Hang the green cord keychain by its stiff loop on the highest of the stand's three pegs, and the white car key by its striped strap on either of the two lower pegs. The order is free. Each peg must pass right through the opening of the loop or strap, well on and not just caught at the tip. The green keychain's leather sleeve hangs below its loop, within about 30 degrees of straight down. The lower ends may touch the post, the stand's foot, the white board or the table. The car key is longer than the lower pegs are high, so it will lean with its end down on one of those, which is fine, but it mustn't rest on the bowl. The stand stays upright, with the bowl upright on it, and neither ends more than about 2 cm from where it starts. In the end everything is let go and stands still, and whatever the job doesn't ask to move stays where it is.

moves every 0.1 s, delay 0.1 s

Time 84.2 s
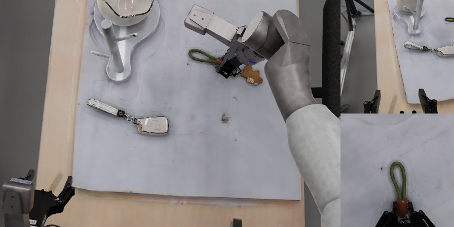C576 R529770346476596514550500586017e564679262 L441745280514558580598500483070e419673153

hold
hold
R496485500502499507490
R491470499505498514490
R490467498506499517490
R488471495505498517490
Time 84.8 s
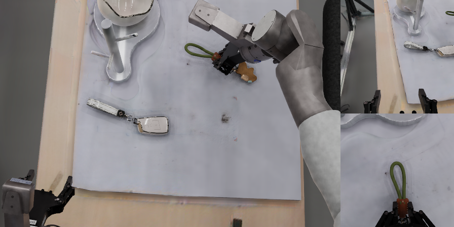C576 R527763347467593517549501587017e569681260 L441745280514558580598500483070e419673153

R484475494505498517490
R483478495506498517490
R482481493506498517490
R482481493505498517490
R482481494505498517490
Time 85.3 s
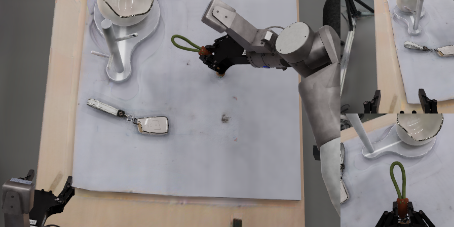C576 R517748345438574525544506590017e577687250 L441745280514558580598500483070e419673153

R482480494505498517490
R482481494505498517490
R481481494505498518490
R479480494505498518490
R480481494505498517490
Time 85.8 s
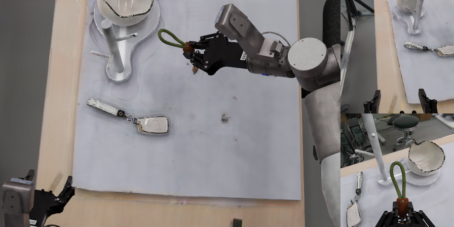C576 R507737343418549529538508592017e576691245 L441745280514558580598500483070e419673153

R479481494505498517490
R478482495504498518490
R478486496504499516490
R479489498503499514490
R485493498502499510490
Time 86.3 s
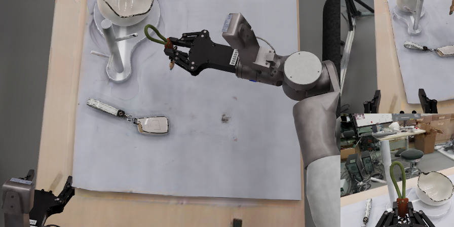C576 R497727341407520529532509594017e570694244 L441745280514558580598500483070e419673153

R490495500501499506490
R494495502501500504490
R496497502e502497503
R498498501e504498502
hold
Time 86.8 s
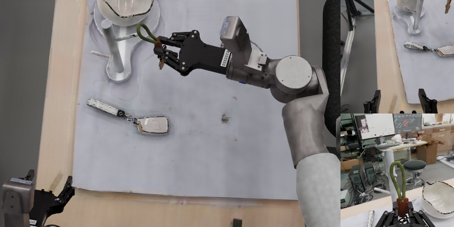C576 R493726341405511529530510595017e567694245 L441745280514558580598500483070e419673153

hold
hold
hold
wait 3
R498502500
R496504500
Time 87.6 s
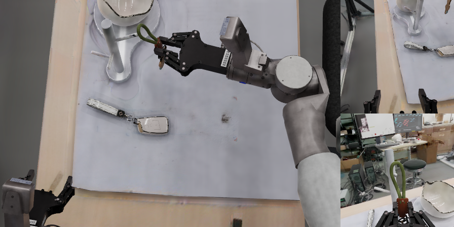C576 R493726341405511529530510595017e568694245 L441745280514558580598500483070e419673153

R494505499
R494504499
R494504499500500501490
R493504500
R492505500500501501490
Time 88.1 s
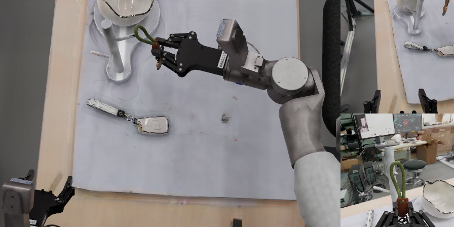C576 R491728341405511530531510595017e566694246 L441745280514558580598500483070e419673153

R493503500
R493504498500501501490
R493506498501501501490e500499501
R492508498501501501490e499499501
R495507498
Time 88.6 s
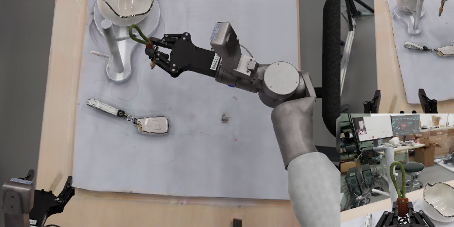C576 R488729342406508532533509594018e564694246 L441745280514558580598500483070e419673153

R495504500501502502490
R493504500502503503490
R493506499501504503490
R494506498501503502490
R494506498501503502490
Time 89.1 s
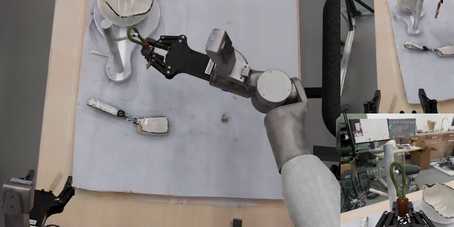C576 R487730342407505536536507593018e563694246 L441745280514558580598500483070e419673153

R494507499502504503490
R493507498502505503490
R494507498501503502490
R494506498502503502490
R494506499502504503490
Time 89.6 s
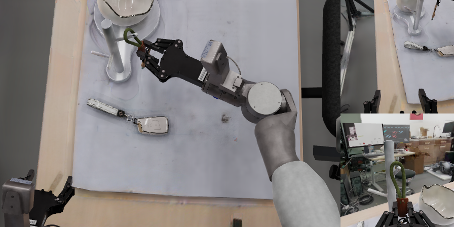C576 R484733342410499543543504590018e559695245 L441745280514558580598500483070e419673153

R493506499502505504490
R495506498501503503490
R495505498500502502490e497498503
R495503500501503502490e498498504
R496503499
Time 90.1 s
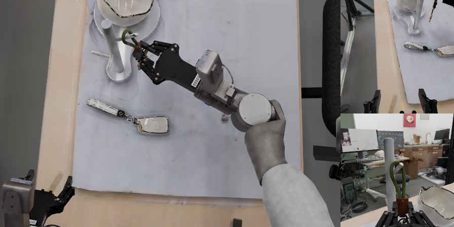C576 R482734343413493549549503587018e556695245 L441745280514558580598500483070e419673153

R498503498
hold
hold
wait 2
R499501500500500500524
R499500500500500500524
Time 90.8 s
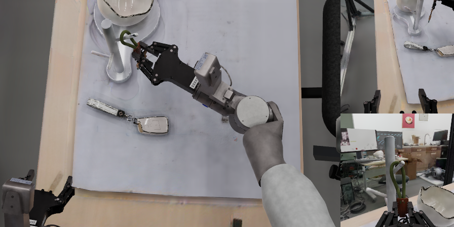C576 R482735343413493549549502587019e555695246 L441745280514558580598500483070e419673153

R499500500500500500521
R499500500500499500505
hold
hold
hold
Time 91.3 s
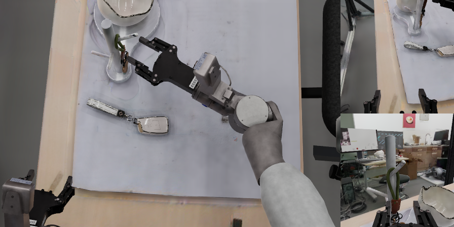C576 R482735342413493549549502587041e556695246 L441745280514558580598500483070e419673153

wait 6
R511504491498499493500
R521508482495497487500
R519514474494496484500
R507516474494496483500
R496515476494495483500
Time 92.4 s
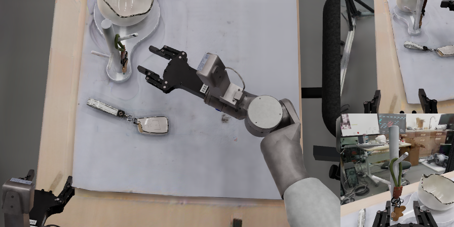C576 R487738337412512546546501589041e568698237 L441745280514558580598500483070e419673153

R493516478494496483500
R491517479494496483500
R490517478494495483500
R490518479494495483500
R490516481495496484500
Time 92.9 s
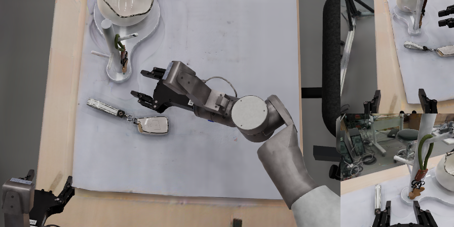C576 R483746328416540537540500591041e575698234 L441745280514558580598500483070e419673153

R491515482495496485500
R492512484496496487500
R492508487497497489500
R493507489497498491500
R494506491498498493500
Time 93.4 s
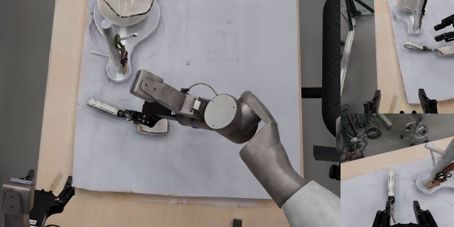C576 R479754319428564527535500594041e574697237 L441745280514558580598500483070e419673153

R495505493499498495500
R496505494499498495500
R497505494498499495500
R498502497
R498502497500499498500
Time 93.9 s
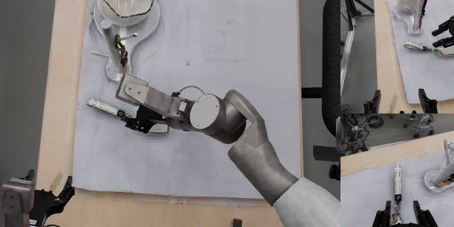C576 R477757316434571523533500595041e572696239 L441745280514558580598500483070e419673153

R498504496499499496500
R498504495499499496500
R498501498
hold
hold
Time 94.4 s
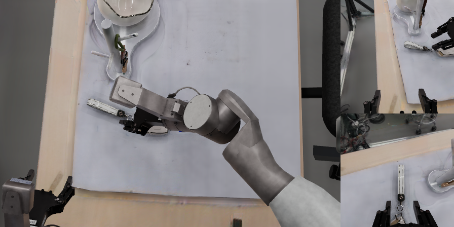C576 R476758314436574521531500595041e571696240 L441745280514558580598500483070e419673153

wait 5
R499503500
R498506501
R498507501
R498506501
R498506501
R498507501
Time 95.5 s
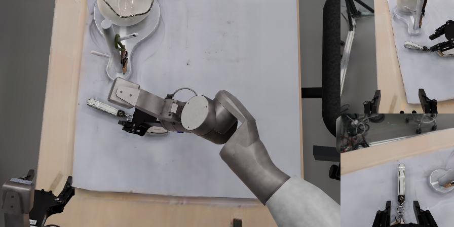C576 R475760315436574521531500595041e569696241 L441745280514558580598500483070e419673153

R498507502
R498506502
R497506501
R497506501
R496506501
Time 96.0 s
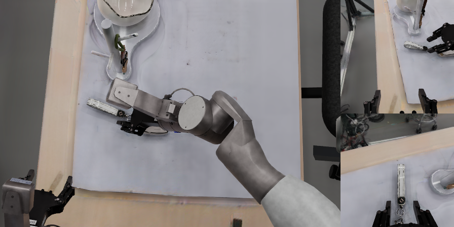C576 R474763315436574521531500595041e567696241 L441745280514558580598500483070e419673153

R497506502
R497506501
R497506501
R496506501
R497505502
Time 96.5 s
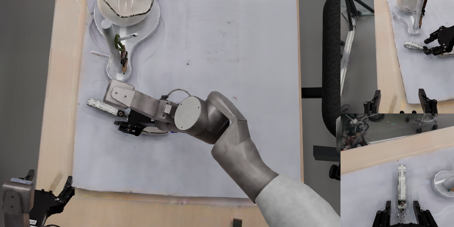C576 R472766316436574521531500595041e565696242 L441745280514558580598500483070e419673153

R497505502
R497505502
R498503500500500500460
R500501500500500500460
R500501500500500500471
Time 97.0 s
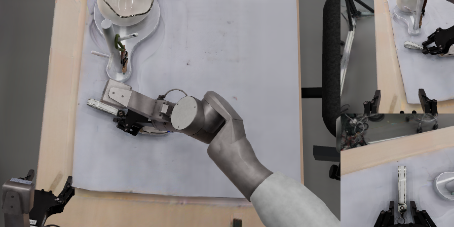C576 R471768316436574521531500595021e563696242 L441745280514558580598500483070e419673153

R500501500500500500486
R500501500500500500486
R501500500500500500486
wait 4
R497490501500507504490
R494480502499513509490
R491480500498515511490
R491485501498516510490
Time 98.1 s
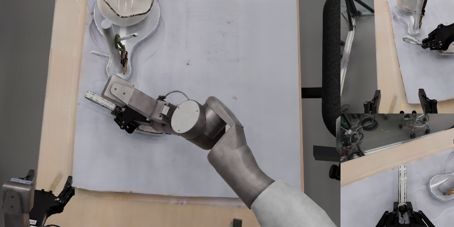C576 R469764318434570528540501592014e563698239 L441745280514558580598500483070e419673153

R488489501498516511490
R486490500498515512490
R487492501497515511490
R487491501497516511490
R486490502498516511490
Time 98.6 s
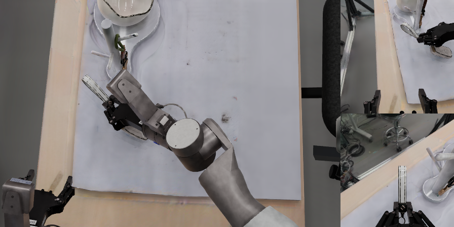C576 R465757321434558547565513575014e557703227 L441745280514558580598500483070e419673153

R486491501498515511490e486504484
R486491501498515512490e487502487
R487491501498515511490
R487493501498515510490
R488492503498514510490
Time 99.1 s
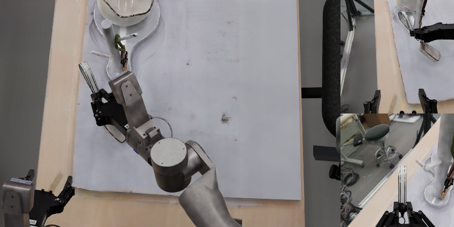C576 R460752324440547565579527554014e549705219 L441745280514558580598500483070e419673153

R490493507498512509490e490498503
R492493510498509507490e496498511
R495494509500504503490
R497495509
R497496508499502501490
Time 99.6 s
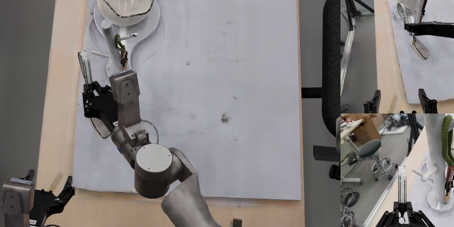C576 R457749327446541573583537541014e544704220 L441745280514558580598500483070e419673153

R498495509e506498516
R498495508500501502490e509497518
R500497508
R500499507500501500490
R499498506
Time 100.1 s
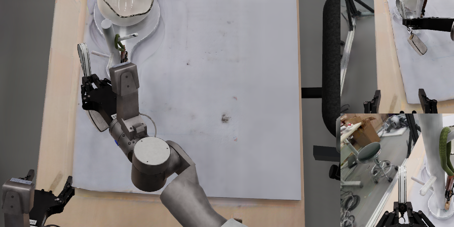C576 R456747331447541574584538539014e546703225 L441745280514558580598500483070e419673153

R498496505e505497512
R499498503e507498511
R500499502
hold
hold
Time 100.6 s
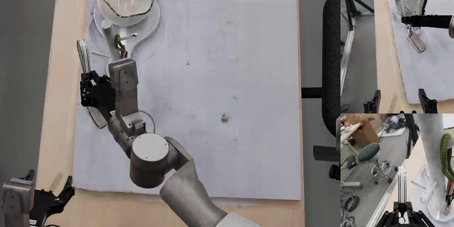C576 R456747333447541574584539538014e547703228 L441745280514558580598500483070e419673153

hold
R503502500
R505504499499500500490
R506505498
R504504498498500500490e510499506
R504505498e511498508
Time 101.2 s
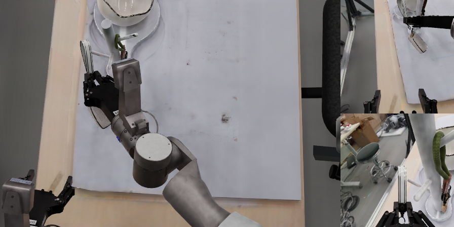C576 R458748332447542574584540537014e548703228 L441745280514558580598500483070e419673153

R505502500
R506503500
R505503499
R505504499
R505505498e509499505
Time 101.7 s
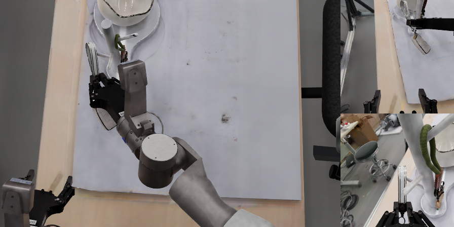C576 R460750332447542574584539537014e552702230 L441745280514558580598500483070e419673153

R506506498e510498506
R505504500
R504503500501500499490
R504504500502500499490
R505506499502501498490
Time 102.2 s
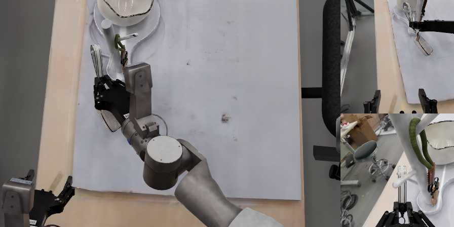C576 R462751332448542574584539537014e555702231 L441745280514558580598500483070e419673153

R505507498
R504506497502500498490e505499503
R505506498503501498490e505499504
R505507499503501497490
R503505499
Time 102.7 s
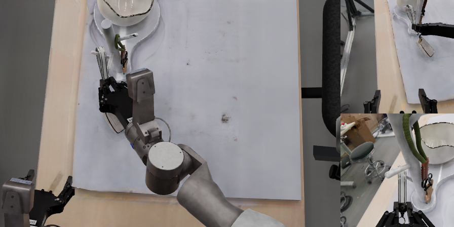C576 R465754332450541577586535537014e556702232 L441745280514558580598500483070e419673153

R503504499502500498490
R504503500503500498490
R503504499
R501503499
hold
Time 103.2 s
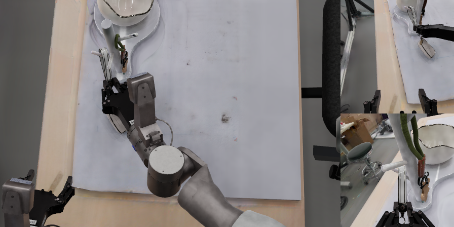C576 R466755332452539578587531538014e556702232 L441745280514558580598500483070e419673153

hold
hold
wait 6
R499500499499500500520
R500500499500500500520
R500499500500501501517
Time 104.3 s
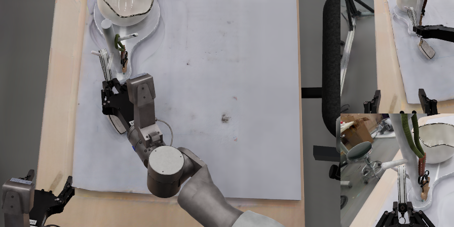C576 R466756331452540578587531538023e556702231 L441745280514558580598500483070e419673153

hold
hold
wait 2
R508493489
R514487480
R516487477
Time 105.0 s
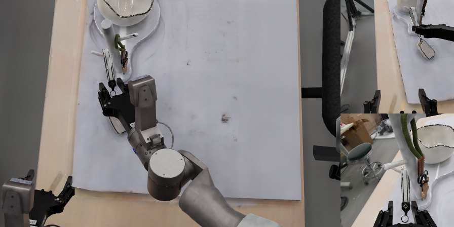C576 R467754330452539579587532537033e557702230 L441745280514558580598500483070e419673153

R512489480
R510490484
R508492488501499499500
R507494490
R505495492
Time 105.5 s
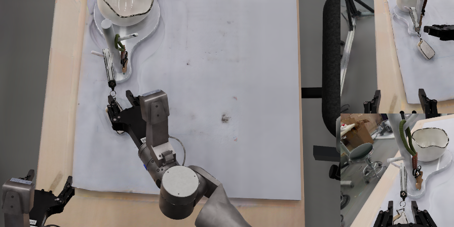C576 R473748321452539579587531538033e567703223 L441745280514558580598500483070e419673153

R504497494
R504497495
R504497494
R504497494
R504497494
